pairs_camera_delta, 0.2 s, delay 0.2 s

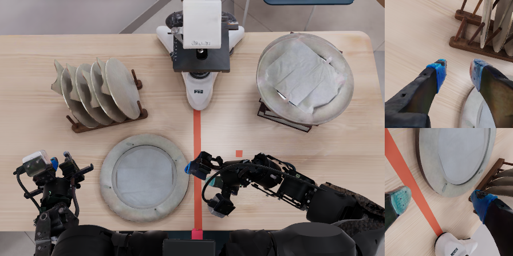R 15 118 922, -68 13 72, -70 -42 -58, 69. L -311 70 881, -22 -59 78, 91 -42 -6, 26. Camera 998, -1 -34 -94

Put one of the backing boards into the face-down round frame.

R: position x=+7 y=-5 z=-6 rotation rx=-4.0 ry=-5.4 rz=+5.5 grip=+1 | L: position x=+43 y=-19 z=+19 rotation rx=+6.4 ry=+1.9 rz=+0.8 grip=-2
